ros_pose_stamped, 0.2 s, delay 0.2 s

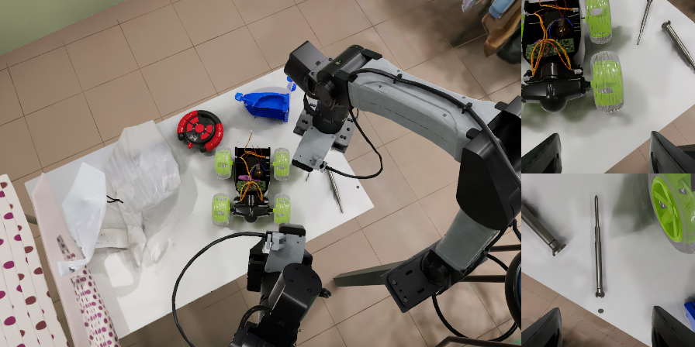R 333 -153 82, -2 4 -100, 80 59 0, 58. L 189 29 107, 62 -42 -66, -58 -81 -3, 58. Camera 135 99 822, 25 -14 -96, -49 -87 0
right_pose: {position: {x: 0.3335, y: -0.1526, z: 0.0819}, orientation: {x: -0.451, y: -0.892, z: -0.011, w: 0.018}}
right_gripper: {position: 0.0580}
left_pose: {position: {x: 0.1892, y: 0.0286, z: 0.1065}, orientation: {x: 0.865, y: -0.284, z: 0.398, w: 0.115}}
left_gripper: {position: 0.0584}

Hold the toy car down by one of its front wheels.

right_pose: {position: {x: 0.3275, y: -0.1538, z: 0.0959}, orientation: {x: -0.451, y: -0.892, z: -0.011, w: 0.018}}
right_gripper: {position: 0.0592}
left_pose: {position: {x: 0.1892, y: 0.0287, z: 0.1063}, orientation: {x: 0.865, y: -0.284, z: 0.398, w: 0.115}}
left_gripper: {position: 0.0586}
